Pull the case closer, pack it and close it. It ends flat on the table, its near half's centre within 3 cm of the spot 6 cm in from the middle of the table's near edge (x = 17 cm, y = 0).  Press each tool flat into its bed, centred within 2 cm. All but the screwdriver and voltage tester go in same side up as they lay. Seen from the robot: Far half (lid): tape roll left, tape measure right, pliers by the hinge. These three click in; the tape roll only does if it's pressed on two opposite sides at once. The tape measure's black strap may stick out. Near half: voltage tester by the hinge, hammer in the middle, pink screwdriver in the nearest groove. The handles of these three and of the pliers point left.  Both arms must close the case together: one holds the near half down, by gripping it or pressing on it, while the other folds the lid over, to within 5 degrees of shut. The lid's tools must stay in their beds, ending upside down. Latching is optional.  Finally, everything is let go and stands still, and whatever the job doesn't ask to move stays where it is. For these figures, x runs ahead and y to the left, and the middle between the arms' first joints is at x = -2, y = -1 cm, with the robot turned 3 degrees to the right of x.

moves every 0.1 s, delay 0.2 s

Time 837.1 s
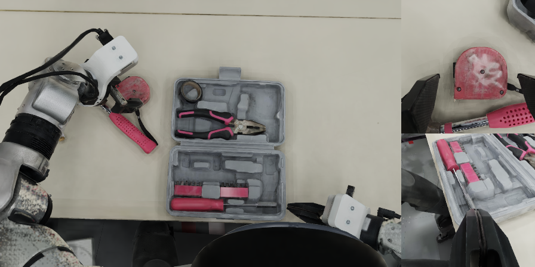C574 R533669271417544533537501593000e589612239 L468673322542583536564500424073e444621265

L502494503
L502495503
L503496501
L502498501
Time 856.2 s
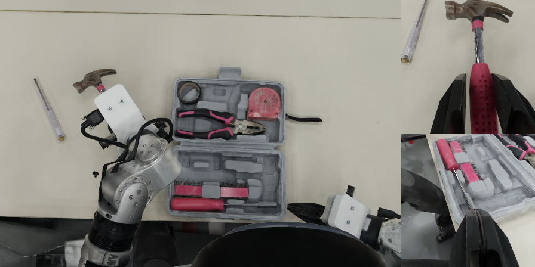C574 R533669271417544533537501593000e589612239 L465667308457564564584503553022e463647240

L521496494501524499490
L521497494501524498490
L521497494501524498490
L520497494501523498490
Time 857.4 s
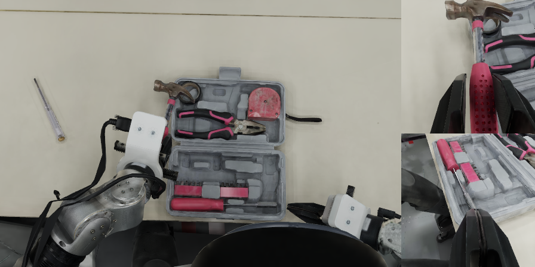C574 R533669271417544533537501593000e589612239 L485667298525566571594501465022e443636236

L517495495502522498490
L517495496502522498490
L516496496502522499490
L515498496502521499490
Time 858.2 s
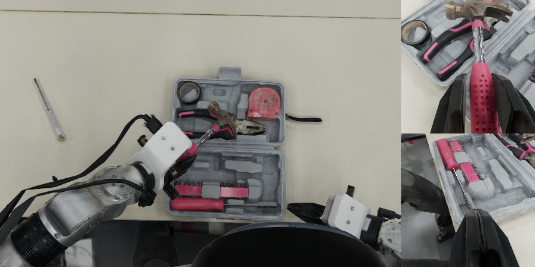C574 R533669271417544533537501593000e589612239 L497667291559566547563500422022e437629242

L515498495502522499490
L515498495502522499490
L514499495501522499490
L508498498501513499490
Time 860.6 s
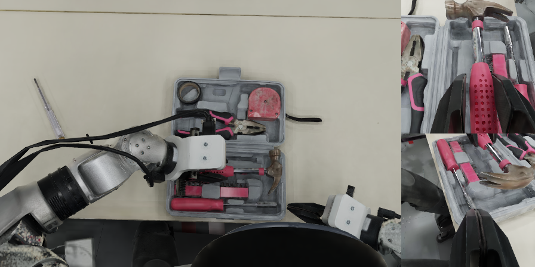C574 R533669271417544533537501593000e589612239 L510668283577564499498501400022e442627256

hold
hold
L500511500500502500490
L499521500500505500490
L498523499500505500490
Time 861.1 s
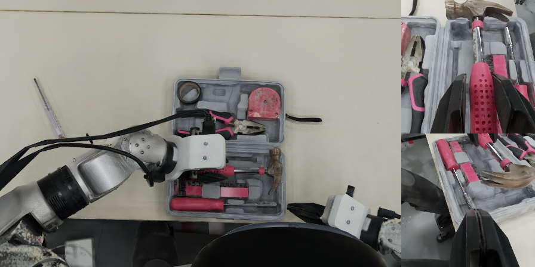C574 R533669271417544533537501593000e589612239 L511669283577563498498500400022e443628256

L497519498
L498511497500501501514
L499507497500501501508
L498504497500501501506
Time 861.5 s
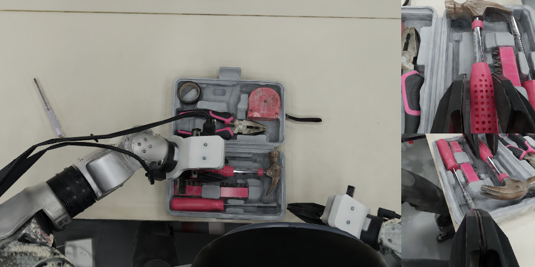C574 R533669271417544533537501593000e589612239 L510673284578563497495501400024e444630257

L497504497
L492491498499496503500
L486478500499492504500
L479480504498485504500
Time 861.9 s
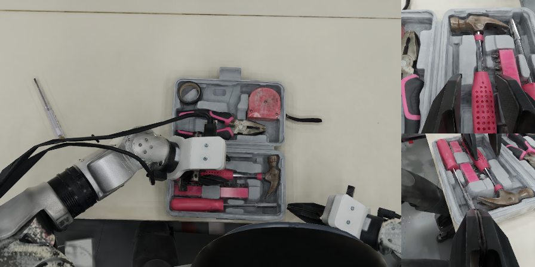C574 R533669271417544533537501593000e589612239 L510672284578563497495502400030e443629256

L476491505497481503500
L472499507497478504500
L471501509498478504500
L470501509498478505500
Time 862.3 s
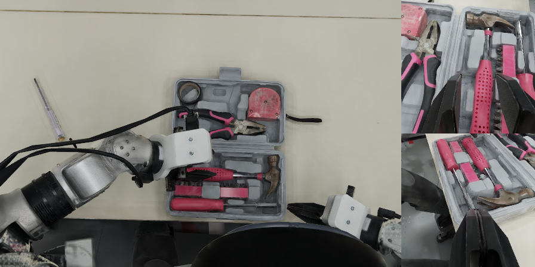C574 R533669271417544533537501593000e589612239 L501667287574566515519501402030e437624251

L470502509498477505500
L469502509498477505500
L469502508497477504500
L468502509497478504500
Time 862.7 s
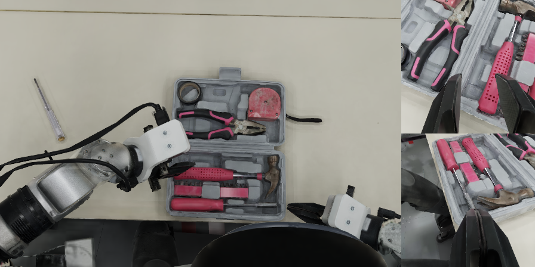C574 R533669271417544533537501593000e589612239 L493666291565569531542501409030e434622247

L468502508497478504500
L467503508496478505500
L467504507496477505500
L467504507496477504500
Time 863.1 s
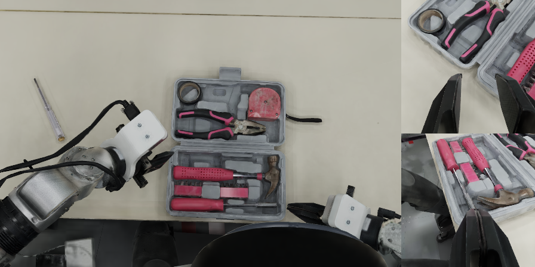C574 R533669271417544533537501593000e589612239 L483666295553572546565500424030e432620242

L466505506495477504500
L466505507495478504500
L466506506495477504500
L466506505494477503500
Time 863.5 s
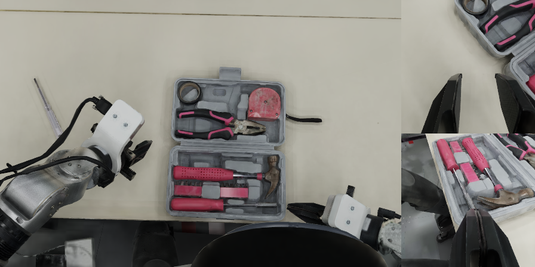C574 R533669271417544533537501593000e589612239 L473666299536575556583501444030e432620240

L466506504494477502500
L465507504494477502500
L465507504494477502500
L465507504493477502500e500499503
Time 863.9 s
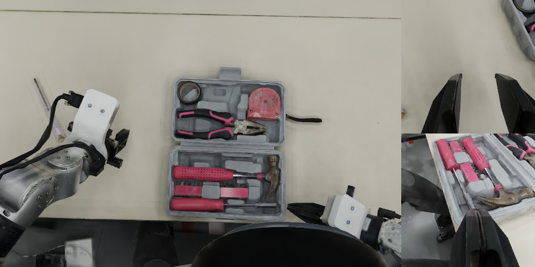C574 R533669271417544533537501593000e589612239 L462667303517578560596500472030e432621240

L466506505494477502500e500499505
L466507504494477501500
L466508503494477501500
L466507503494477501500
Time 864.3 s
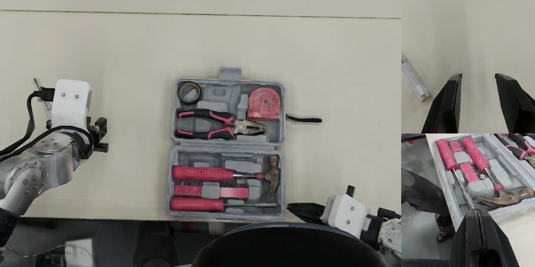C574 R533669271417545533537501593000e589612239 L452668307500581559600500500030e433622242

L466506503494477501500
L476506499495485501500
L478506499495487500500
L478505500496487500500
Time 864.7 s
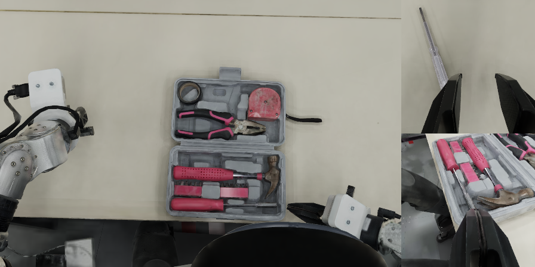C574 R533669271417545533537501593000e589612239 L444669309488583554598500521030e434623244

L478505501496486500500
L484505498497491501500e505508503
L486504498497492501500e505508503
L485503498497493502500
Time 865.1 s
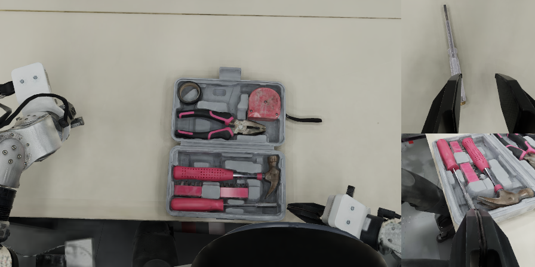C574 R533669271417545533537501593000e589612239 L439670311483585550594498535030e435624246

L482502498497493503500
L485503498497493502500
L486503498497493502500
L487503498497493501500
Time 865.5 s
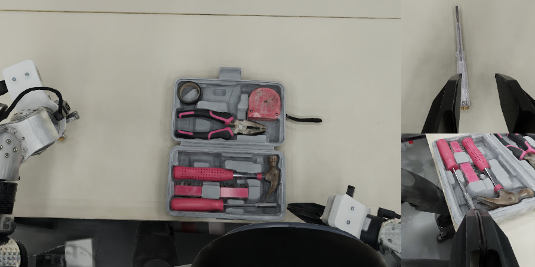C574 R533669271417545533537501593000e589612239 L435670312479586547591499542030e437626248

L488503498497495501500e505505504
L492503497498497501500e504505502
L493502496498499503500
L492501495498499503500
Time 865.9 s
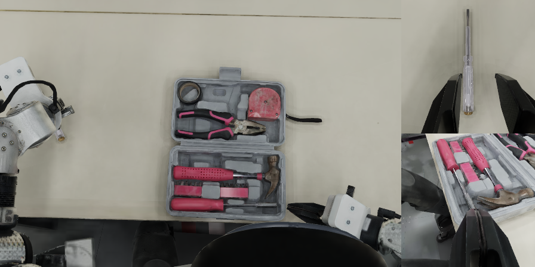C574 R533669271417545533537501593000e589612239 L434671312478587545588498547030e438627249

L494502495498500503500
L495502495498500502500
L495502496
L497501498
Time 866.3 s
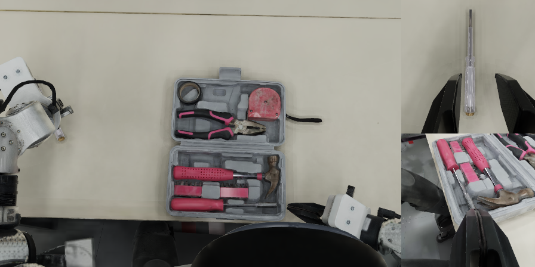C574 R533669271417545533537501593000e589612239 L433671312476587544588500548030e438628249

L498500499
hold
hold
hold
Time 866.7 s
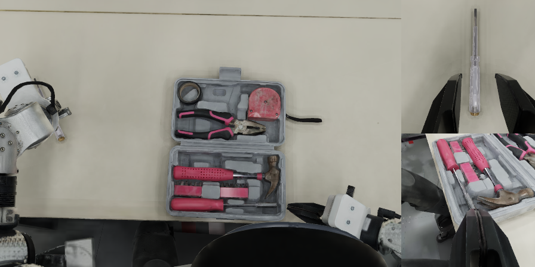C574 R533669271417545533537501593000e589612239 L432671311476587543588501548030e438628249

L499509501
L497518502500501500500
L497521502
L500520502
L501515502
L501511502
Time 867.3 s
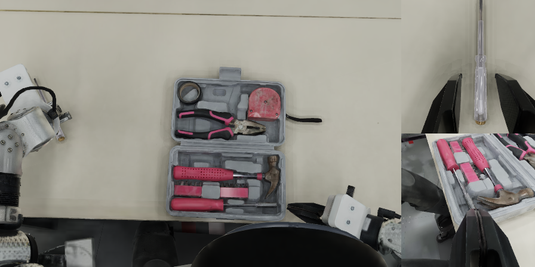C574 R533669271417545533537501593000e589612239 L431677311476587543588501548030e439628249

L502506502501500500470
L503503502501500500470
L503500502501500500484
L503500502500501500489
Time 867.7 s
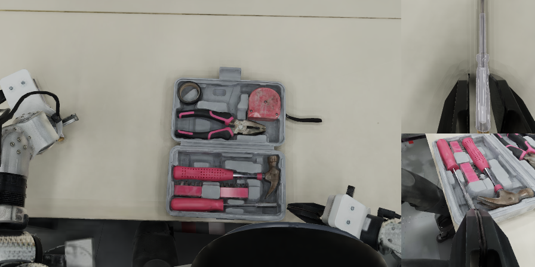C574 R533669271417545533537501593000e589612239 L430680311475587543588501548011e440629250

L503482501500501500489
L503463501500501499489
L514459501501509498490
L523468498501516498490
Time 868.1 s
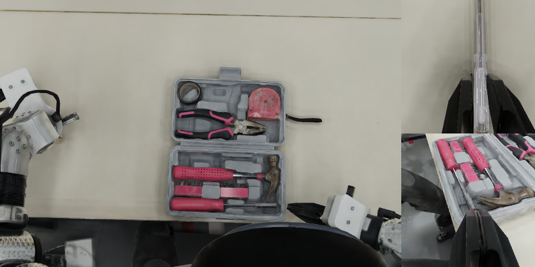C574 R533669271417545533537501593000e589612239 L430673311474587543588503547011e438628249

L530483496501521498490
L530492495501522499490
L530496496501523499490
L529497495500523500490
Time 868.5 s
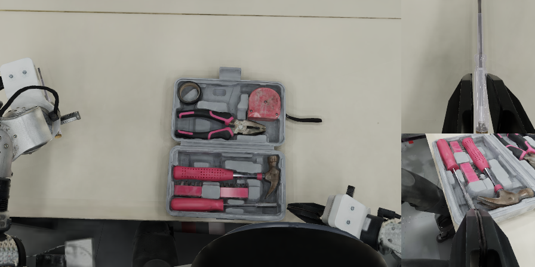C574 R533669271417545533537501593000e589612239 L438667310485587548596501528011e436625248

L528498494500523500490e499500498
L528499494500522500490e500500499
L527499494500522500490
L527499494500522500490
